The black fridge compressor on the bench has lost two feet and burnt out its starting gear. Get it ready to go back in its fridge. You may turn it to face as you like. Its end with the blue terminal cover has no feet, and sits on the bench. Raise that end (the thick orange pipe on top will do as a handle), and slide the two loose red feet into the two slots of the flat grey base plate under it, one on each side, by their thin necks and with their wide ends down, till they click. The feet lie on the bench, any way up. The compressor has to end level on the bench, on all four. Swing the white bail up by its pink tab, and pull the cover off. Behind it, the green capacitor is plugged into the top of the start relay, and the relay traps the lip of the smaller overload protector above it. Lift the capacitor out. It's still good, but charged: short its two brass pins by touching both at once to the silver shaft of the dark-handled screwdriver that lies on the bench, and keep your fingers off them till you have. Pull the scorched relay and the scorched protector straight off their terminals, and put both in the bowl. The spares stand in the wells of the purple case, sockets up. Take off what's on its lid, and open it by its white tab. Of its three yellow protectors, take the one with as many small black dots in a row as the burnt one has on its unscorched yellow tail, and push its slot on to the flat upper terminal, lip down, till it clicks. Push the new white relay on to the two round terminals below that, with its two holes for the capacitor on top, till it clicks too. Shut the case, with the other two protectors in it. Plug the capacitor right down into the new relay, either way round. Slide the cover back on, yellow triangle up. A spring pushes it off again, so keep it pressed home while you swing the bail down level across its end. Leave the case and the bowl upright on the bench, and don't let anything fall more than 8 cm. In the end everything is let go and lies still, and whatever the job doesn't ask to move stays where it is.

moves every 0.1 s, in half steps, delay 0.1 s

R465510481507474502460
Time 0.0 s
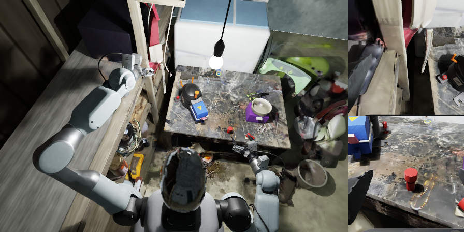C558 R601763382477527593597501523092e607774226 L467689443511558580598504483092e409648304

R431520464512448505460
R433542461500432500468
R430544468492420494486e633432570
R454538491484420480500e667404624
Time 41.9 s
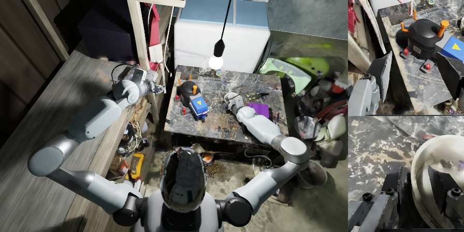C558 R596787461482561577594487532029e636702324 L489701423536565567587502451050e399659306

hold
R502474487
R505444474
R500426456507498504517
R487430439512496507517
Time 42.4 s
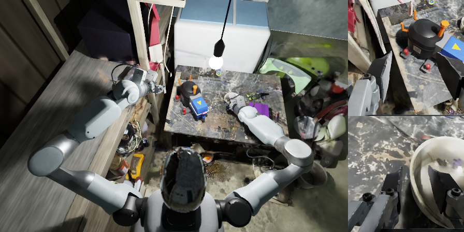C558 R596781457482561577594487532031e639701319 L489701423536565567587502451050e399659306

R466452412518494513512
R447464397524492518500
R438478385523492521500
R432474388525490520500
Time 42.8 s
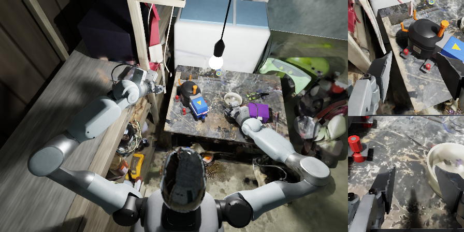C558 R592772442475550583594490534045e647703303 L489701423536565567587502451050e399659306

R421472398524490518500
R415474406520492519500
R399470423518492518500
R394470437517494514500
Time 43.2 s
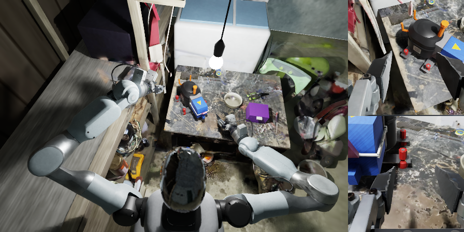C558 R575765421464529589592497538045e652709287 L489701423536565567587502451050e399659306

R403474451513494511500
R418480461509494508500
R459490481503498503500
R485496492
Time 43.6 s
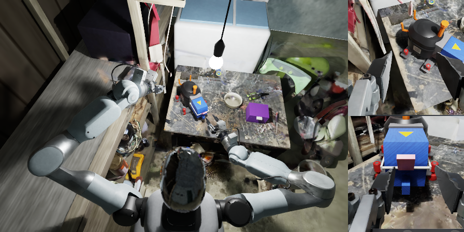C558 R558760412460519590591500541045e651709291 L489701423536565567587502451050e399659306

hold
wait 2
R490508522502500501500
R479520543
R477522550
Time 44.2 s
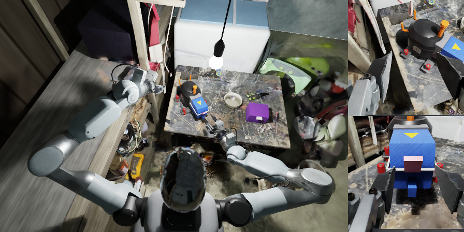C558 R556761414459518590591500541045e650709295 L489701423536565567587502451050e399659306

R481512551
R490502530502500499476
R497496511502500499476
R501498504501500502482
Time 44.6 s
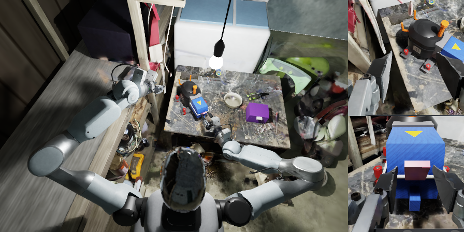C558 R553764421459518590591500541034e647708306 L489701423536565567587502451050e399659306

R501498502501500502494
hold
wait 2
R496472509495500497506
R494446516490500495500
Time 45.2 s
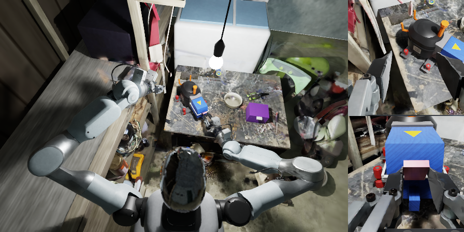C558 R553764421459519589591501541026e647707306 L489701423536565567587502451050e399659306

R489424526493500496500
R485416534495500497500
R483428540493500496500
R480432545492498494500
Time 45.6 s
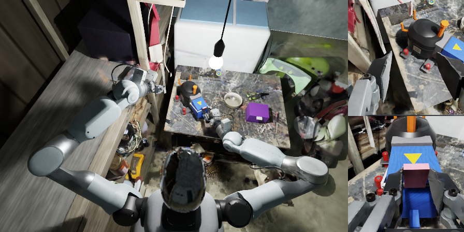C558 R551753426461529587591501541026e646702306 L489701423536565567587502451050e399659306

R477442550492498494500
R476448555492500494500
R480464545494500495500
R487474533
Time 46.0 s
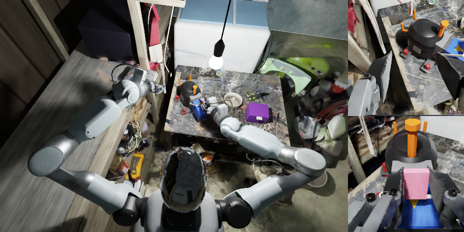C558 R546744435462537585591501541026e642695313 L489701423536565567587502451050e399659306

R489484526498500499500
R489486526495500497500
R487488527
R489488526497500497500
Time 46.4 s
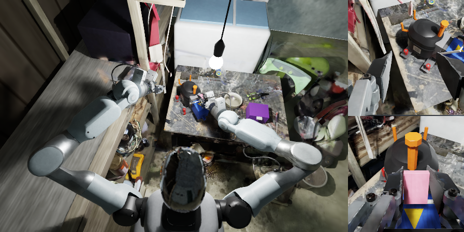C558 R544741441462540584591501541026e638692318 L489701423536565567587502451050e399659306

R492492517498500499516
R498494507500500500516
R500498500500500500513
R500500500500500500505
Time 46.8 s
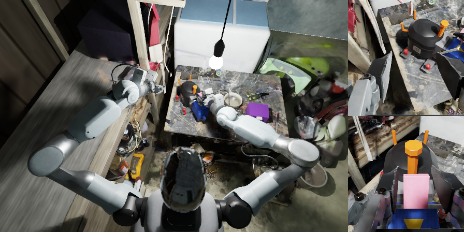C558 R543740444463541583591500541039e636691320 L489701423536565567587502451050e399659306

hold
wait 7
R513484465
R528468432
R539450405500500500493
